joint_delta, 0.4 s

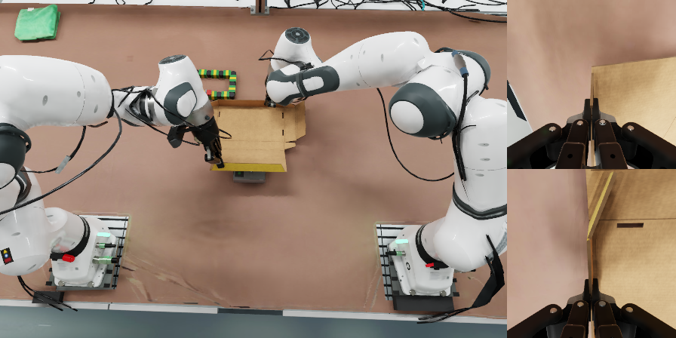R joints 32 43 10 -98 4 148 127, 516 -45 33, 0 20 -98, -100 3 1, 4. L joints -65 7 17 -136 -44 129 -110, 225 103 143, -43 -26 -86, 90 -1 -44, 4. Camera -142 -15 1094, 35 1 -94, 2 -100 -1

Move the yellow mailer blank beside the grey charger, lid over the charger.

R498497502494502503495496 L501503499504500496501496
